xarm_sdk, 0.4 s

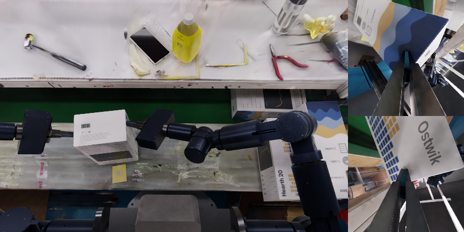R 381 161 369, 26 89 -38, -83 40 38, 0. L 336 374 374, 13 -78 -61, 60 -43 68, 0. Camera 74 -10 1261, 36 0 -93, 0 -100 0
right.set_servo_cartesian([380.6, 160.8, 369.5, 134.8, 57.7, -156.2])
right.set_gripper_position(0)
left.set_servo_cartesian([336.3, 374.1, 374.1, 132.2, 24.1, 30.1])
left.set_gripper_position(0)

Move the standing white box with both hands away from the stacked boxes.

right.set_servo_cartesian([375.6, 186.2, 371.2, 133.9, 58.1, -156.0])
left.set_servo_cartesian([339.4, 397.3, 376.0, 132.2, 24.1, 30.6])
